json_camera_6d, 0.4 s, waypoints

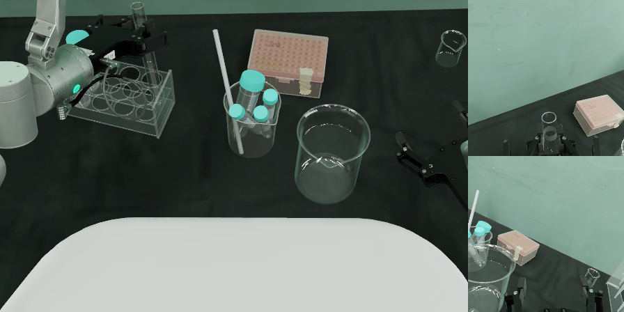R 242 -35 862, -34 -72 61, 87 -48 -7, 71. L -128 -177 954, 49 -48 73, 87 27 -41, 18. Camera 839, 0 -57 -82
{"right": {"position": [0.242, -0.035, 0.862], "rotation": [-0.345, -0.505, -0.791, 0.875, -0.479, -0.075], "gripper": 0.071}, "left": {"position": [-0.128, -0.177, 0.954], "rotation": [-0.004, -0.834, -0.552, 0.874, 0.265, -0.407], "gripper": 0.018}}

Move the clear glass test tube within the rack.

{"right": {"position": [0.242, -0.035, 0.862], "rotation": [-0.345, -0.506, -0.791, 0.875, -0.479, -0.075], "gripper": 0.071}, "left": {"position": [-0.125, -0.190, 0.915], "rotation": [0.057, -0.753, -0.655, 0.882, 0.345, -0.320], "gripper": 0.005}}
